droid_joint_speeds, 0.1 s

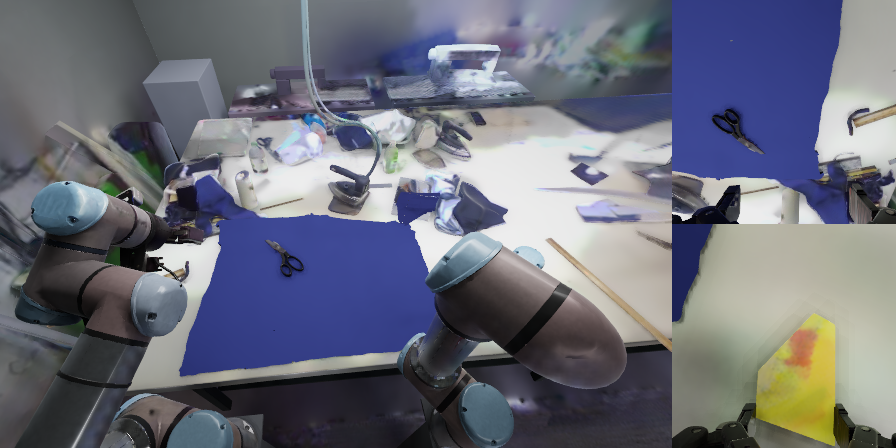R joints 36 -92 142 -140 -90 106, 305 -503 26, -1 0 -100, 35 -94 0, 64. L joints 71 -127 112 -104 -82 -15, 372 358 425, 51 -3 -86, 3 100 -1, 87. Camera -103 14 969, 67 -4 -74, -8 -100 -2

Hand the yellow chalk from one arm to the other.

[0.01, 0.00, 0.00, -0.01, 0.00, 0.01, 0.34, 0.00, 0.00, 0.00, 0.00, 0.00, 0.00, 0.00]
